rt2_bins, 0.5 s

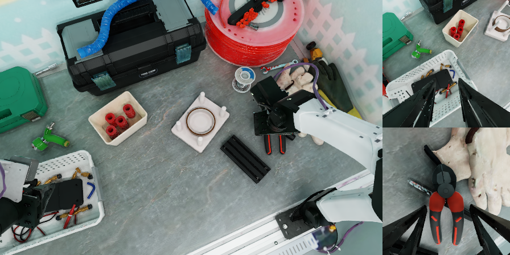R 272 -331 30, 10 -31 -94, -38 -89 25, 79. L 317 290 201, 47 -33 -82, -57 -82 0, 40. Camera 142 11 753, 29 -13 -95, -39 -92 0

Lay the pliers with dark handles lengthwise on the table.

0 126 128 125 127 133 127 37 128 128 128 128 128 128 145
